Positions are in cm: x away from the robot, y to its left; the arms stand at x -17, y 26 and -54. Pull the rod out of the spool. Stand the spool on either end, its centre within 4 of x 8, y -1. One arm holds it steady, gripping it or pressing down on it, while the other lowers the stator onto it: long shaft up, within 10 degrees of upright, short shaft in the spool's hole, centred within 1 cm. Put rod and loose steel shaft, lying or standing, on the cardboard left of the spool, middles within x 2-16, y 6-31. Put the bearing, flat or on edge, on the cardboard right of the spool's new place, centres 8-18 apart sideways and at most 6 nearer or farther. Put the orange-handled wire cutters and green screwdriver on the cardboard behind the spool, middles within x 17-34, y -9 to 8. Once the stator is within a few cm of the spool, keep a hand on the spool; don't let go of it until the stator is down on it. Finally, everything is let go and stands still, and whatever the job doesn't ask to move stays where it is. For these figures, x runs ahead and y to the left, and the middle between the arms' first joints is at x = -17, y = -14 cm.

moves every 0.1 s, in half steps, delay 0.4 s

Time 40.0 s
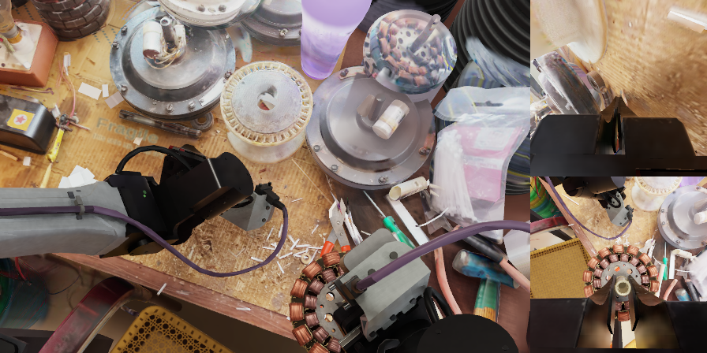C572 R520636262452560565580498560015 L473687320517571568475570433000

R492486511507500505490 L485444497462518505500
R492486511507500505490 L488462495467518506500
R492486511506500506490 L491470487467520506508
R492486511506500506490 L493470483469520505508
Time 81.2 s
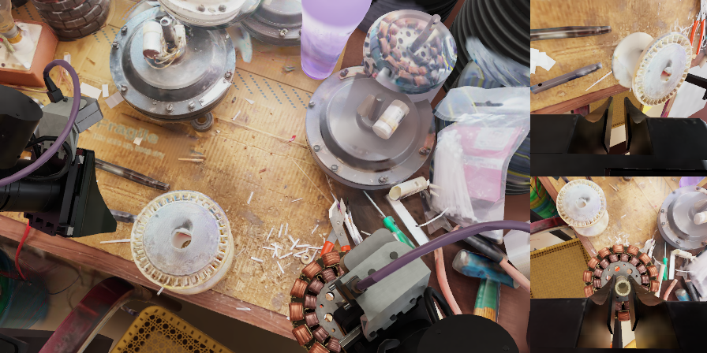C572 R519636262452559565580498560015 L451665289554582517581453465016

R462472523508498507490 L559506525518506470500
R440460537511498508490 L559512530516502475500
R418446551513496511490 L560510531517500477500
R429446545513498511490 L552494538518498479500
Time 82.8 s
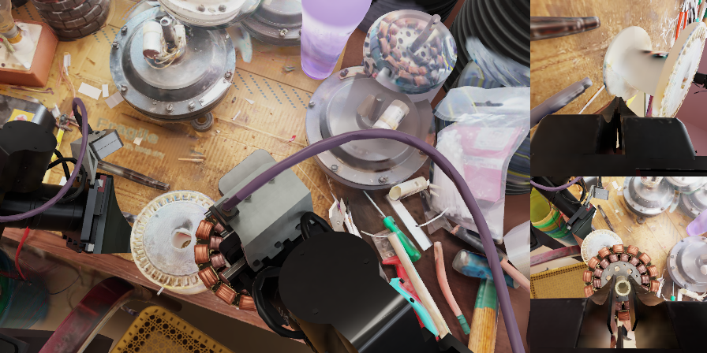C572 R494625276446553565576498565015 L458680284576565505563429469000

R453472527508506507490 L531494536515492485500
R458478523506506506490 L523502531515492490500
R459476524507506505490 L520506528513492491500
R467474520508506507490 L516506525511492494500
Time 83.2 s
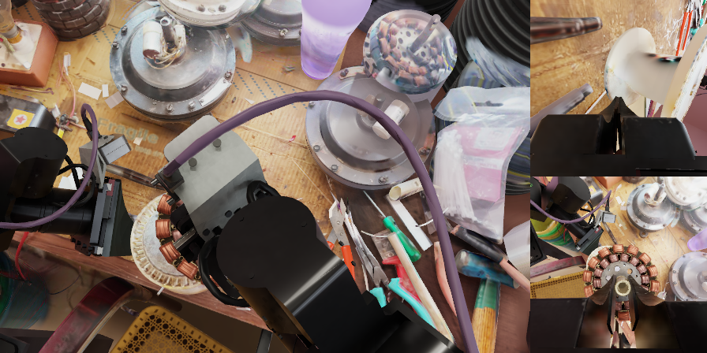C572 R485622282444550566576498565015 L460683284576564506563428469000

R472474515507506505490 L512512523510492497500
R475474513506506506490 L509514520509492500500
R475472516508506507490 L506516520509492500500
R475472516509506509490 L503520519508492502500
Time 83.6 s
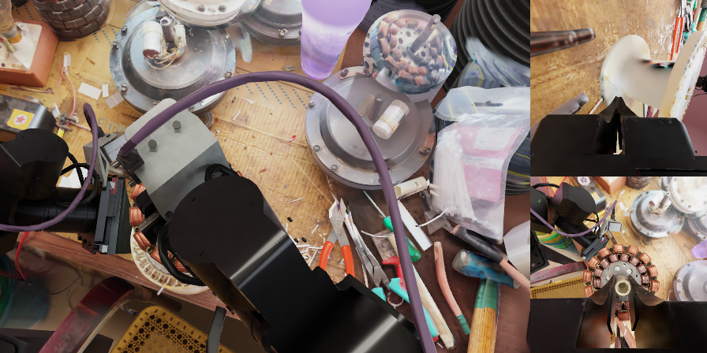C572 R479622284444550566575498566015 L462683285580560507559426468000

R476474515508506507490 L502522517506492503500
R475474516508506507490 L501524518506492503500
R476472515508506507490 L498528517506492506500
R483472511508506507490 L497528515506492506500
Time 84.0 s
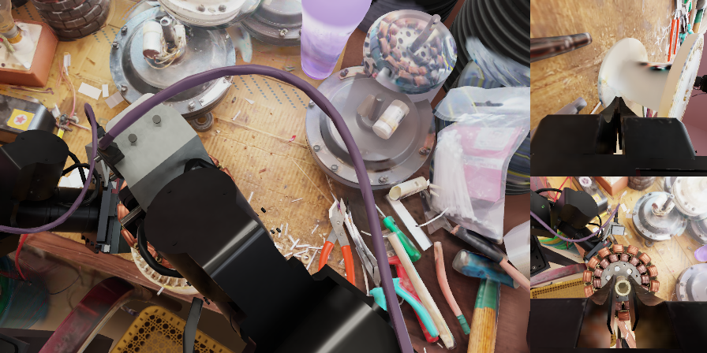C572 R476623285444551566575498566015 L463683285581558507557425467000

R489472508508506507490 L494528514505490509500
R492470506508508507490 L492528515503490510500
R493470508508508507490 L492528515503490510500
R493470508508506507490 L492528515503490510500
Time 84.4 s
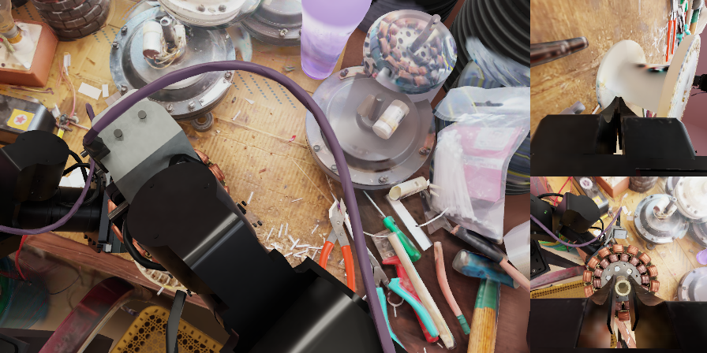C572 R473624287444550566575498566015 L464683285582556507555424465000

R493470508508506507490 L492528515503490510500
R492472506506506508490 L492528515503490510500
R493474508506504506490 L492528515503490510500
R492482506506502506490 L492528515503490510500
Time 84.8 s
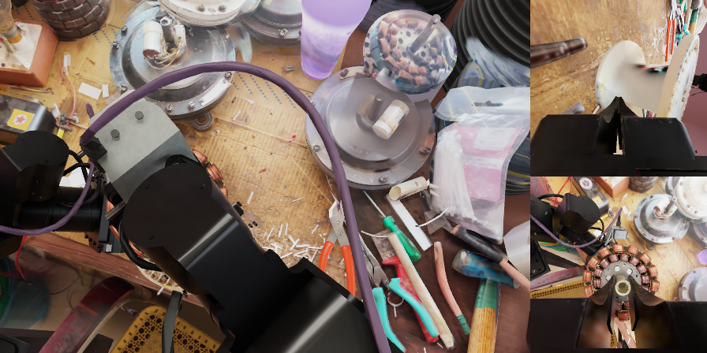C572 R473624287444550566576497566015 L464683285583556507554424465000

R495490507 L491528514503490510500
R497498506 L491528514503490510500
R496498505 L492528515503490510500
R496498505 L491528514503490510500
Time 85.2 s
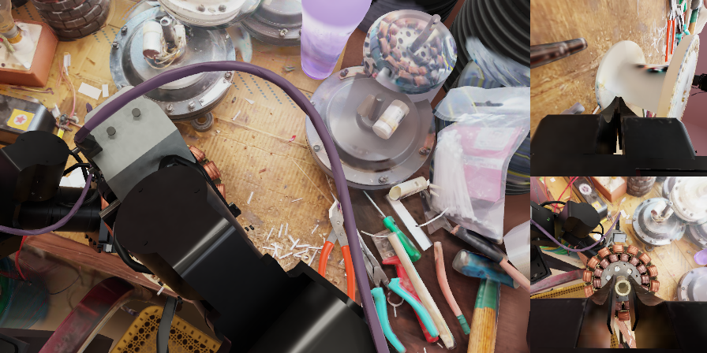C572 R472621287445548568577497564015 L464683285583556507554424465000

R496496505 L491528514503490510500
R496498505 L492528515503490510500
R496496505 L491528514503490510500
R496496505 L492528515503490510500
R494492506 L492528515503490510500
R494486506505500504490 L492528515503490510500
R494482506506500506490 L492528515503490510500
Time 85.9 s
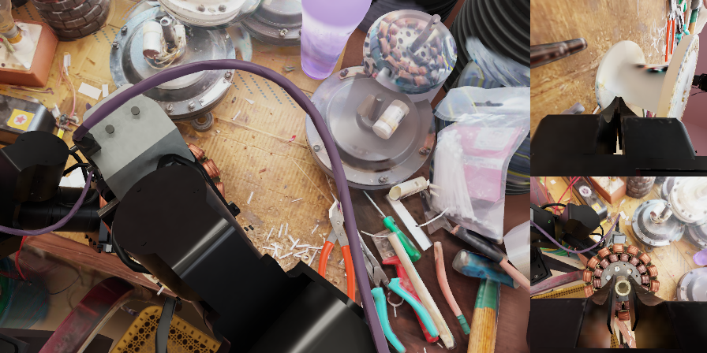C572 R472621287445548568577497564015 L464683285583555507554424465000

R495482507506500506490 L492528515503490510500
R489500506502500504490 L492528515503490510500
R486518503499500503490 L491528514503490510500
R482542501496500500490 L491528514503490510500
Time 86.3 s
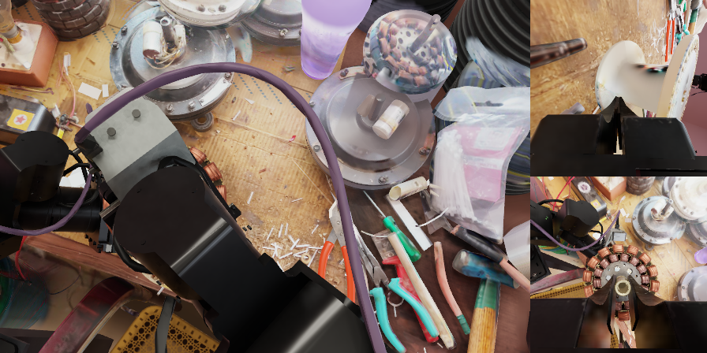C572 R473622287446549568577497564015 L465683285583555507554424465000

R479562500492500498490 L492528515503490510500
R478554501 L491528514501490511500
R475546504 L491528514501490511500
R476536506500500504490 L491528514503490510500
R476526511503500505490 L491528514503490510500
R477512512505500509490 L492528515503490510500
R478508514507500510490 L491528514501490511500
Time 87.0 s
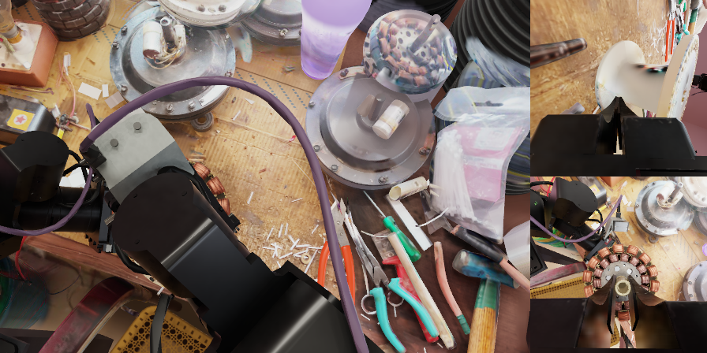C572 R473631285448555565577497564015 L465683285583555507554424465000

R480510513506500508490 L491528514501490511500
R482512509506500508490 L491528514501490511500
R484510509506500508490 L491528514502490512500
R482510509506500508490 L492528515501490511500
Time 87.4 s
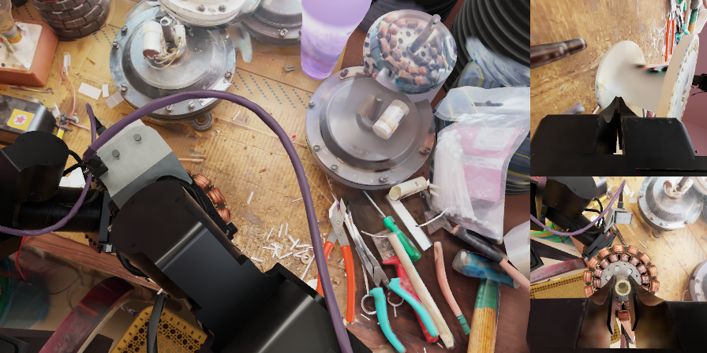C572 R472636285449558564577498564015 L465683285583555507554424465000

R484500509506500508490 L492528515501490511500
R482488509507500510490 L492528515503490510500
R483484511508500511490 L491528514501490511500
R482484509507500510490 L492528515501490511500
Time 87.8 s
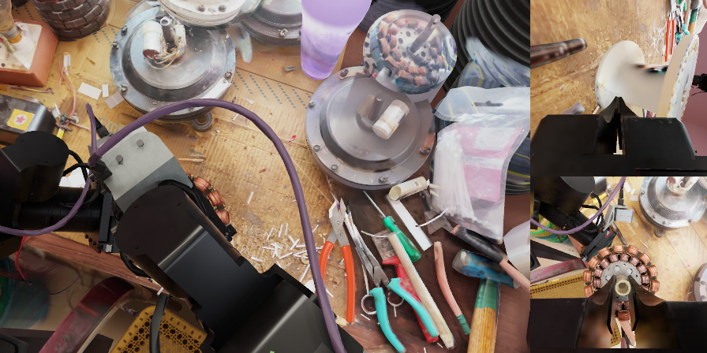C572 R472641285449558564577498564015 L465683285583555507554424465000

R486486508506500508490 L492528515501490511500
R488486507506500508490 L492528515501490511500
R488486507506500508490 L491528514501490511500
R488486507506500508490 L491528514501490511500
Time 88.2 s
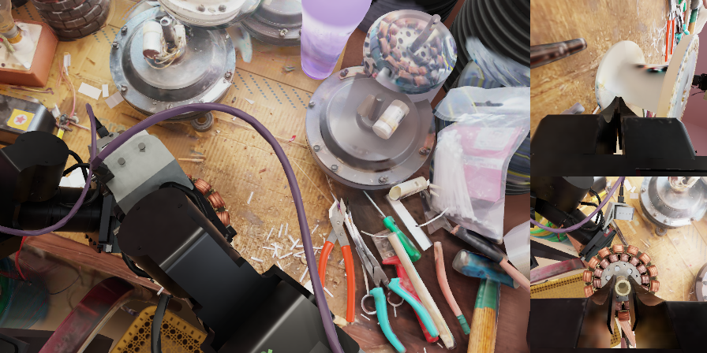C572 R472642285449558564577498564015 L465683285583555507554424465000

R488482507506500508490 L491528514501490511500
R487480509506500508490 L491528514501490511500
R489478508506500508490 L491528514501490511500
R490480510506500508490 L492528515501490511500
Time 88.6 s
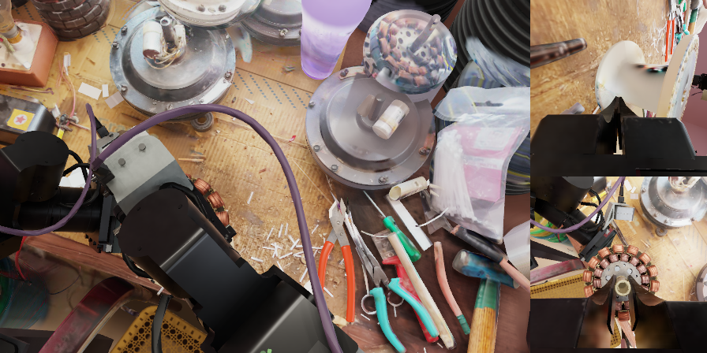C572 R471643285449558564577498564015 L465683285583555507554424465000

R491478512506500508490 L491528514501490511500
R490480510506500508490 L491528514501490511500
R490488510507500510490 L492528515501490511500
R488496511509500509490 L491528514502490512500
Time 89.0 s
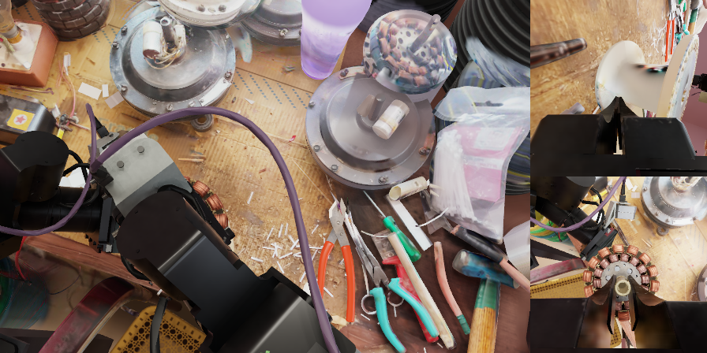C572 R471643285449558564577498564015 L465683285583555507554424465000

R490508510509500509490 L491528514501490511500
R490516507509500509490 L491528514501490511500
R492514506508500507490 L492528515503490510500
R490506507509500509490 L491528514502490512500
R490492510510500510490 L492528515501490511500
R488490511511500512490 L491528514501490511500
R490494507509500509490 L492528515503490510500
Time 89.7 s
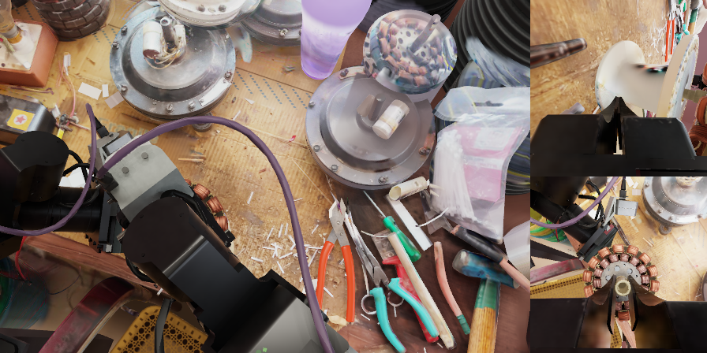C572 R471648285449558563577498564015 L465683285583555507554424465000

R494500506506500508490 L491528514502490512500
R496504502505500504490 L491528514502490512500
R498506501 L491528514501490511500
R500510500501500502490 L492526515503490510500
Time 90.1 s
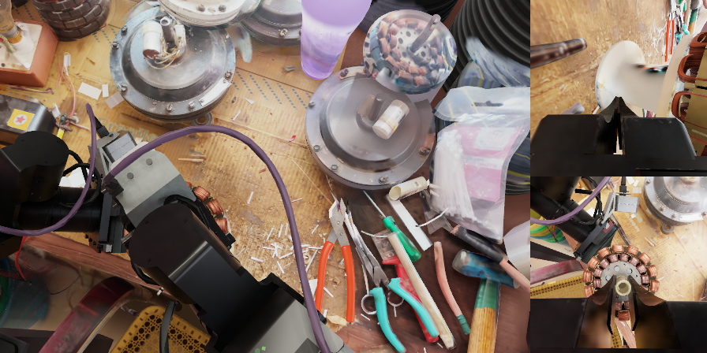C572 R470651285448556564577498564015 L465683285583555507554424465000

R502516499 L492526515503490510500
R502516499 L491528514502490512500
R502514499 L491528514502490512500
R502514499 L490528515502490512500
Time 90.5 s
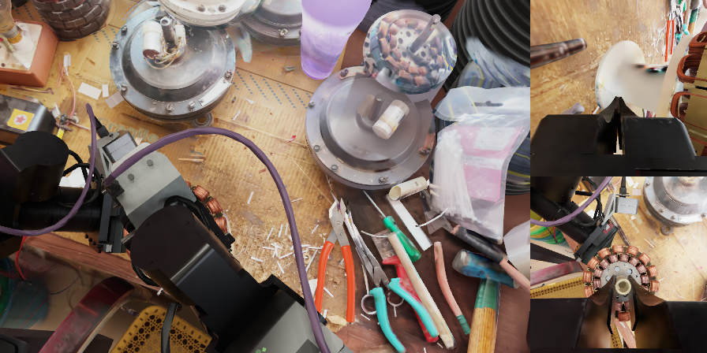C572 R470651285448555565577498564015 L465683285583555507554424465000

R501514497 L491526514502490512500
R501516497 L491526514502490512500
R502516499 L492526515504490512500
R500514500 L492526515504488512500
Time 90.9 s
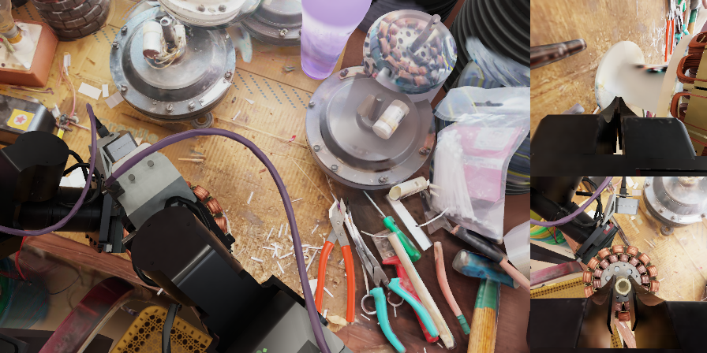C572 R470651285447555565577498564015 L465683285583555507554423464000

R500514500 L492526515504490512500
R500514500 L490526515502488512500
R500514500 L490528515502490512500
R500514500 L491528514502490512500
R500514500 L491526514502490512500
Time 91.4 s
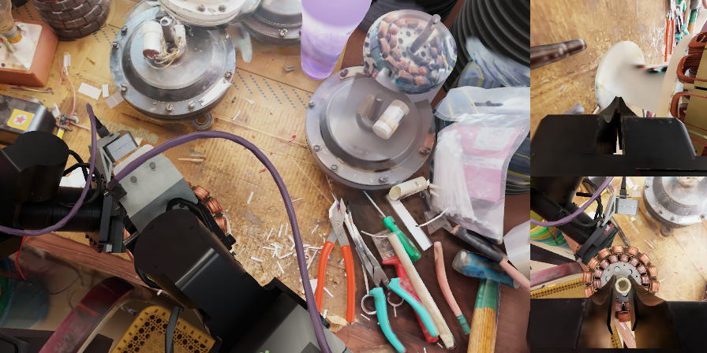C572 R470651285447554566577499564015 L465683285583555507554423464000

R500512500 L491526514504490512500
R500512500 L492526515504490512500
R500512500 L492526515504490512500
R500512500 L490526515502488512500
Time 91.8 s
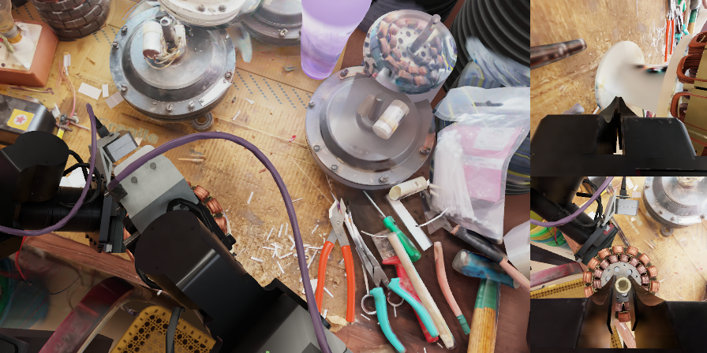C572 R470651285447553566577499564015 L465683285583555507554423464000

R500512500 L490528515502488512500
R500512500 L491526514502490512500
R500512500 L491526514502490512500
R500512500 L490526515502488512500
R500510500 L492526515504490512500
R500510500 L492526515504490512500
R500510500499500498533 L492526515504490512500
R500510500499500498533 L491526514502490512500
R503516496497498495527 L490526515502490512500
R520546482486498483500 L490526515502488512500
R526558477481498478500 L492526515503490510500
R525560475481498476500 L492526515504490512500
R526560477481498476500 L491526514502490512500
R526558477481498478500 L490528515502488512500
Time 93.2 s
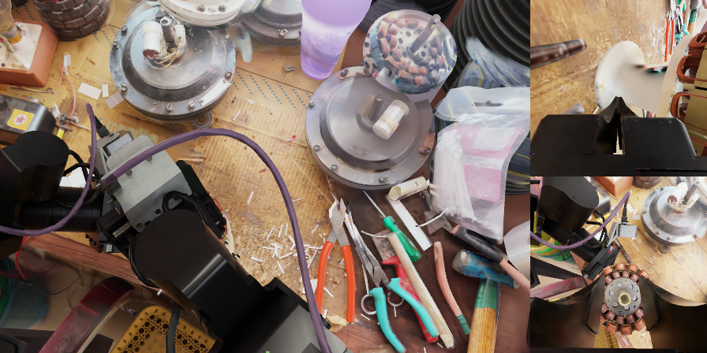C572 R467644289442542570577501563047 L465683285583555507554423464000

R524552478482500480500 L490526515502490512500
R528532471486500483500 L491526516504490512500
R531510465487500484500 L491526514504490512500
R539480454492500489500 L488514516504488512500
R548450445494500492500 L485504515504488512500
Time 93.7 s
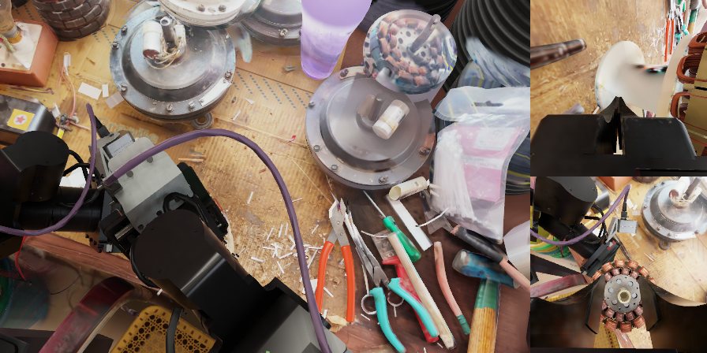C572 R468646288443545569577500563047 L465683285583555507554423464000

R547432443497500495500 L483498516504488512500
R552418454 L478484514506488511500
R561428461 L475472513506490508500
R560456468494502492500 L482468512505494504500
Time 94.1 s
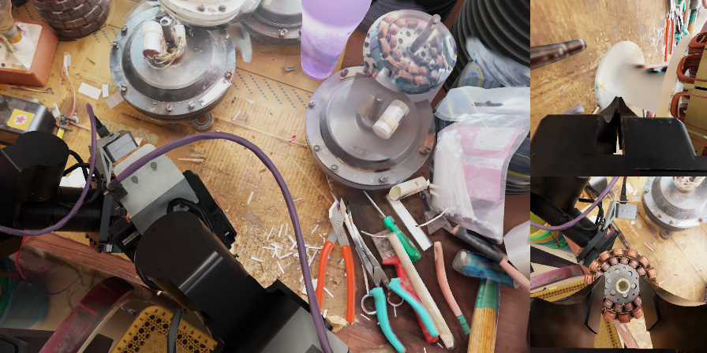C572 R471649285446552566577499563047 L465683285583555507554424464000

R564486500493502490500 L476456519509494500500
R567508532492500489500 L471446527512496496500
R572518559492500489500 L468434533515498494500
R555514543494498492500 L484440529516500491500
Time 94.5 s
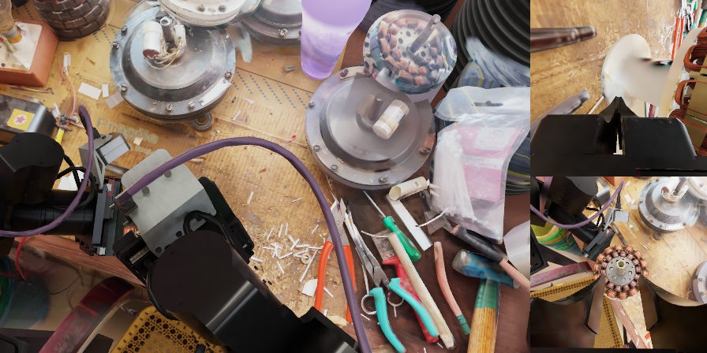C572 R475634280444548567577500564047 L461682284578561509561428467000

R534514546495494496500 L492438523520504496514
R522526549496490497500 L496430522526506497507
R521532564499490498500 L492418532534504500500
R519534551499492498500 L498426539533502498500
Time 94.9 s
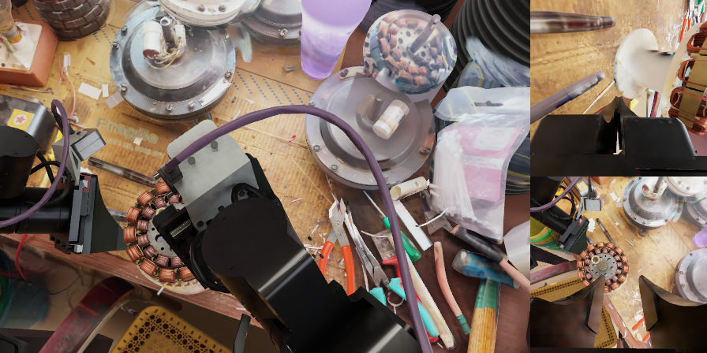C572 R486631286449550570580499560047 L453680285574566513566431470000

R503536560507494505500 L496434539533500503500
R480532565517494514500 L492440536536500508500
R469536573522494520500 L492432536539498509500
R467558574522496520506 L494422540545498508505
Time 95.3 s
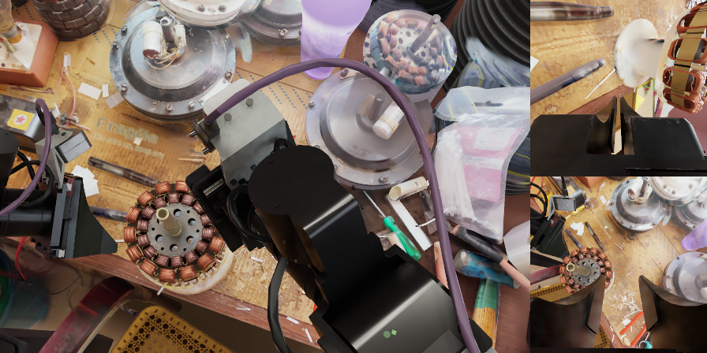C572 R492633295449550569580499560047 L449676284572568514568436464005

R471570577523498522506 L495422537546500509505
R470568575525498521500 L494424535544498510500
R469572564522498520500 L494424535543498509510
R472572554521498518500 L496420534545498508510
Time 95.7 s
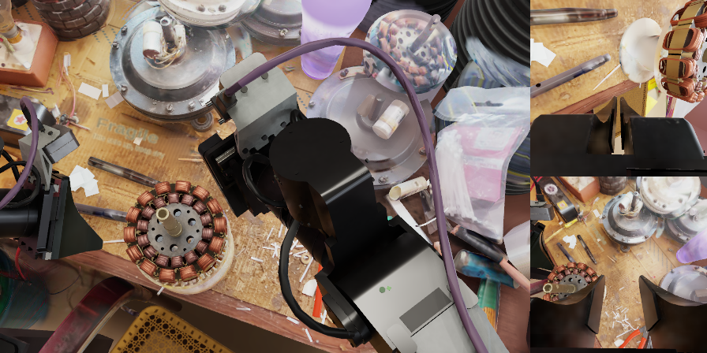C572 R490636304446541573580500560048 L445672284566572520572445457005

R474578545518498517500 L496418534546498505507
R483562532512498514500 L503424535538496500500
R487570523507498510500 L505422534538496500516
R491578516504496507500 L507418530540496499515
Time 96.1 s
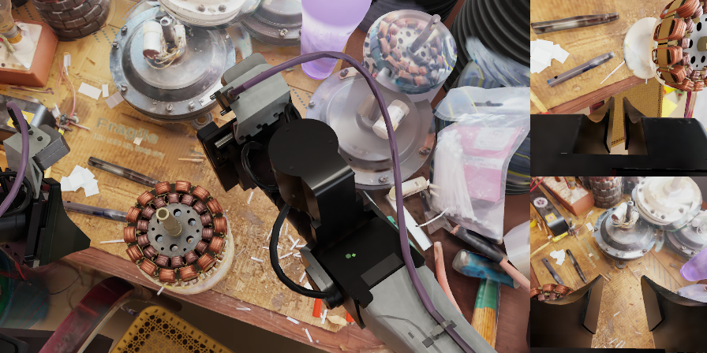C572 R487647315444529578581500559052 L442668284559576528576460449015

R490594515501496506500 L510408527545498499509
R493592508 L512412530539496493500
R496596505494496501500 L510414531539494493516
R495582503 L510418531536494492516
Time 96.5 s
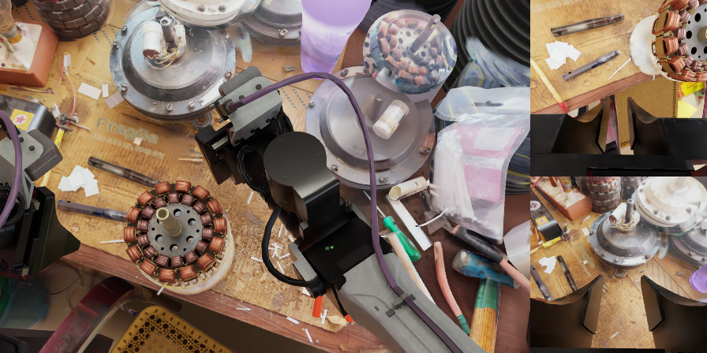C572 R484655320443520579581500559052 L439664283553577535577473442029

R493576504 L514416526535496490510
R495574503 L517414527535496488500
R495566503 L517418527531494486500
R493552504 L519422526528494485500
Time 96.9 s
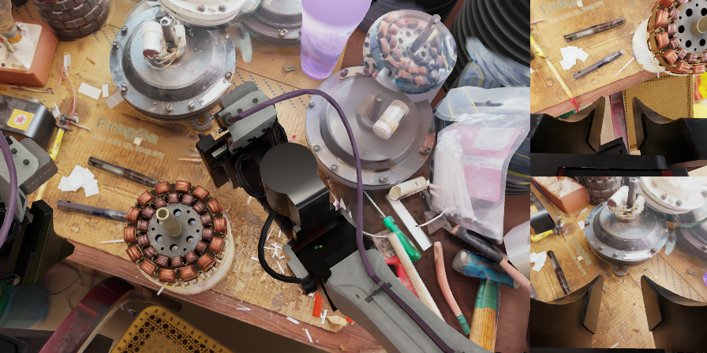C572 R482665322442519579581500559052 L438660283550576542577483438040

R493536504 L520426528525492482500
R493524504 L520424525526494481511
R493516504 L521420523526496481511
R495512503 L520418521528496480507
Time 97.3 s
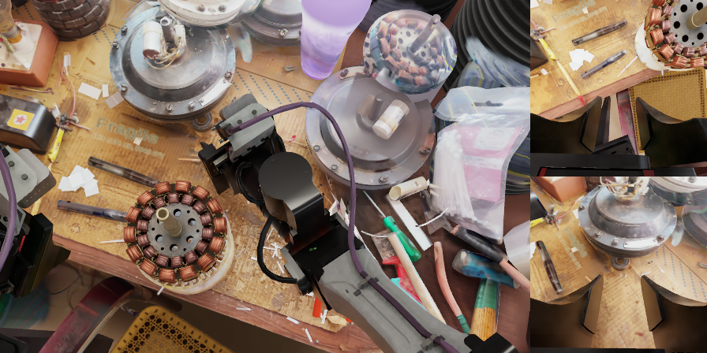C572 R482675322442520579581500559052 L437657282547575547575494434049

R494514501 L521414523528496480500
R496518500 L521418523528494480500
R496518500 L521424523523494479500
R496518500 L521430523519492476500
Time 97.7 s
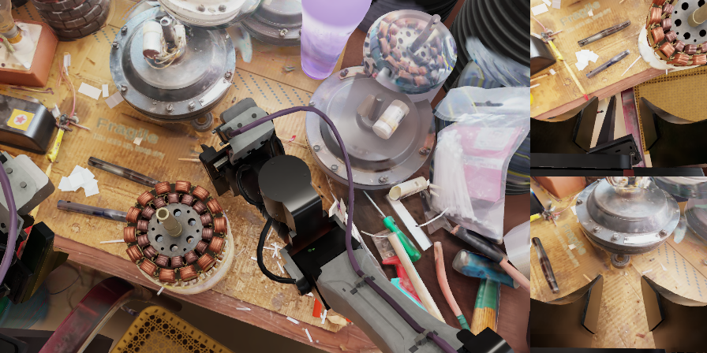C572 R482677322442520579581500559052 L436655282545574550575501433059

R498512501 L522434524516492475500
R501504502 L526434523515492474500
L527434522515494474500
R502496504 L527434520514494475500
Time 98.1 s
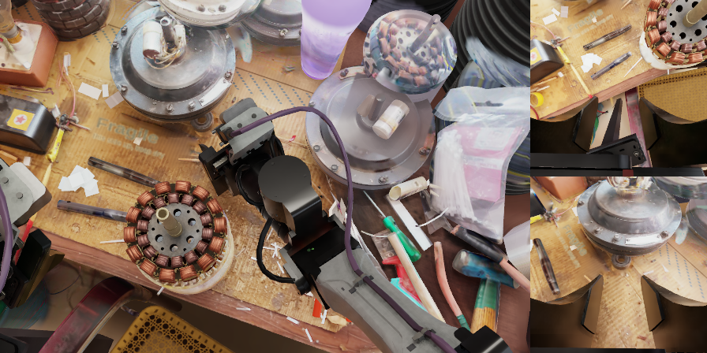C572 R481677322442519579580501560052 L436653281544572554573506432060

R501496502 L526442518512496475500
L523460513507496480500
L518478508504498486500
L513488507502498492500
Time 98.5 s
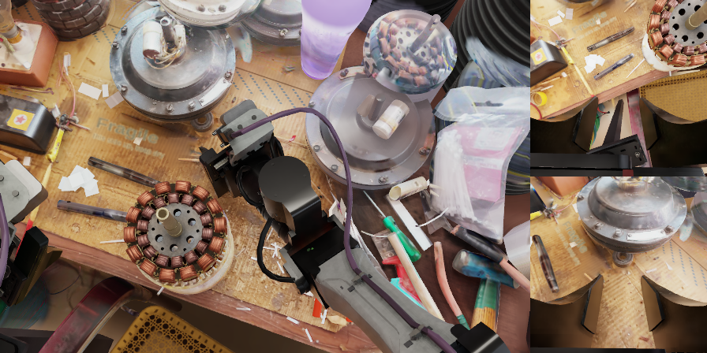C572 R481680322441520578580502560052 L435652282543571556574507433060

L509492504502498495500
L505496502
hold
hold
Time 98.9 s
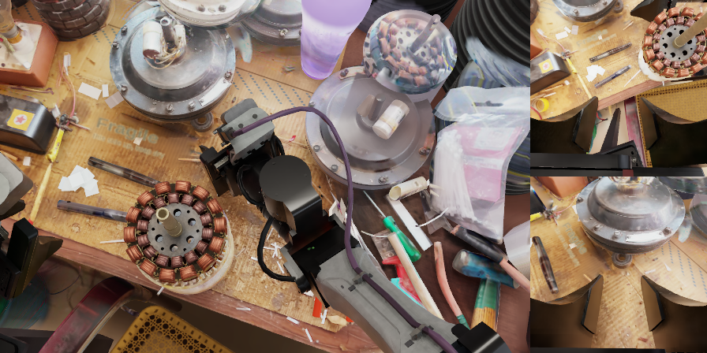C572 R481679323441520578580502560052 L438645284548564560575504434060

hold
hold
R490508510
R480516522
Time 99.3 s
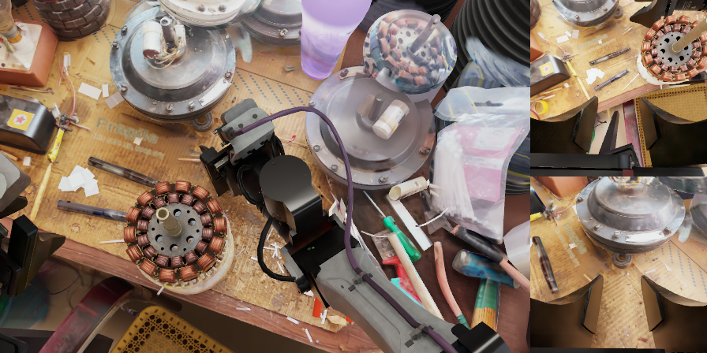C572 R481679323441520578580502560052 L438644284549563561576503435060

R473526530501498497500
R474546528496498493500
R479556520491498491500
R483558514490498490500
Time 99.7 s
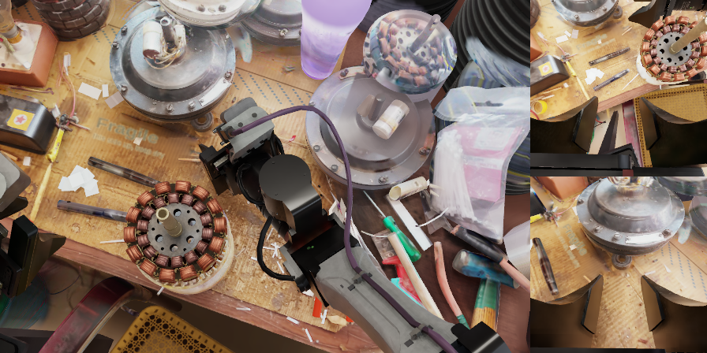C572 R480678324440518578580502560052 L439644284549562561576503435060

R486552512490498490500
R488546511491498491500
R489534506494498492500
R491522500495498496500
